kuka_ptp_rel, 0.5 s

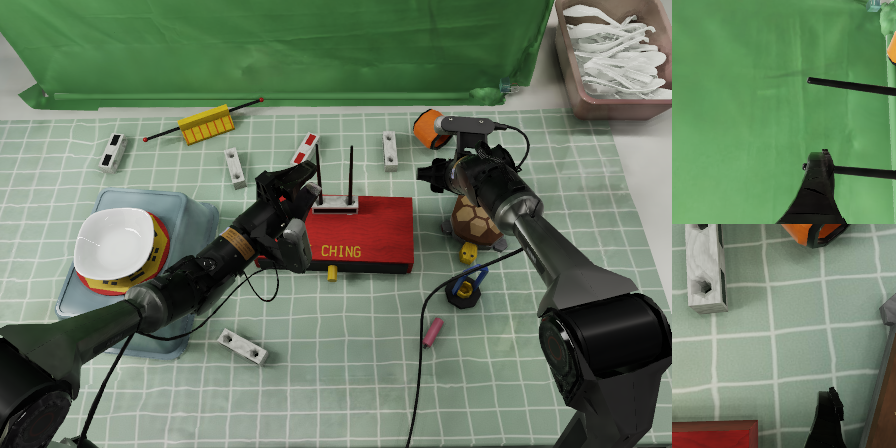R joints 14 109 -80 -14 35 26, 473 -213 111, 51 -2 -86, -4 -100 0, 49. L joints -31 95 -44 14 -46 69, 392 25 222, 75 -66 -6, -15 -9 -98, 42. Camera 6 -30 848, 45 2 -89, 2 -100 -2

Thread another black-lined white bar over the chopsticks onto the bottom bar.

R: PTP_REL {A1 5.02, A2 12.73, A3 -15.07, A4 -0.35, A5 3.65, A6 1.80}
R: GRIP(50.3)
L: PTP_REL {A1 -0.96, A2 -4.81, A3 1.97, A4 -0.58, A5 6.63, A6 -13.55}
L: GRIP(43.1)
